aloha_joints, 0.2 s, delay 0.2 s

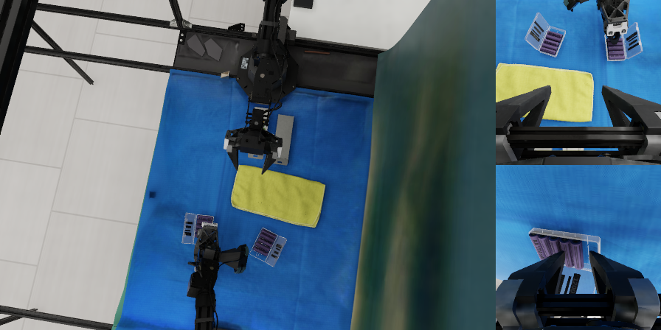R joints 14 8 42 23 20 83, -114 -111 25, -21 32 -92, -3 -95 -32, 30. L joints 1 -25 40 -4 28 2, -1 99 223, -1 -73 -68, -100 0 2, 65. Camera 25 -94 1302, -3 18 -98, 99 16 0
[0.018, -0.440, 0.693, -0.063, 0.491, 0.042, 0.97, 0.241, 0.136, 0.725, 0.407, 0.353, 1.453, 0.45]

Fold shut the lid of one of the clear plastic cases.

[0.018, -0.440, 0.693, -0.062, 0.491, 0.042, 1.00, 0.271, 0.021, 0.646, 0.199, 0.560, 1.681, 0.44]
